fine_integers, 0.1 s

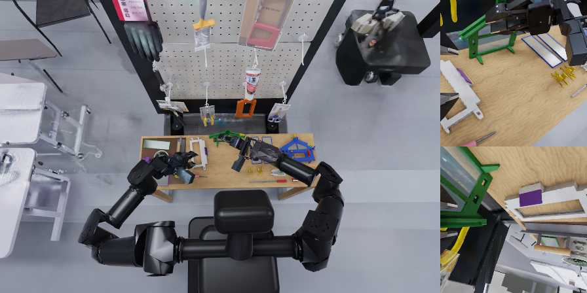R 502 23 189, 50 75 -43, 0 50 87, 26. L 377 171 229, 34 -59 -74, -72 34 -60, 45. Camera 63 48 1354, 32 -1 -95, -3 -100 0
50233,2343,18872,3659,23028,13350,2599,37732,17066,22941,-13874,25559,-11326,4482

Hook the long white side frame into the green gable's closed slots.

50236,2364,18892,3663,23039,13335,2740,38396,16456,22187,-12384,26812,-10078,4475
